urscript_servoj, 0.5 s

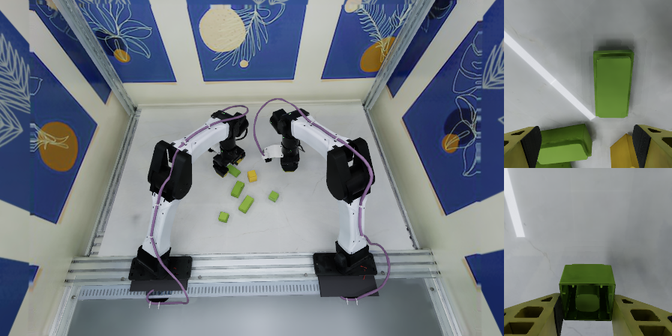R joints 26 120 99 -71 3 -64, 359 -148 70, -2 -7 -100, 100 -2 -2, 31. L joints -31 130 111 -76 2 -80, 356 81 58, -10 2 -100, 75 -66 -9, 63. Camera -113 -5 851, 51 0 -86, -2 -100 -1
servoj([0.4486, 2.1005, 1.7192, -1.2335, 0.0523, -1.1159]) # right
rq_move(170) # right
servoj([-0.5448, 2.2712, 1.9406, -1.3265, 0.0353, -1.3948]) # left
rq_move(82) # left

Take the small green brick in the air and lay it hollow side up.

servoj([0.4490, 2.1342, 1.7433, -1.1950, 0.0117, -1.1157]) # right
rq_move(197) # right
servoj([-0.5425, 2.2762, 1.9421, -1.3061, 0.0059, -1.4235]) # left
rq_move(81) # left
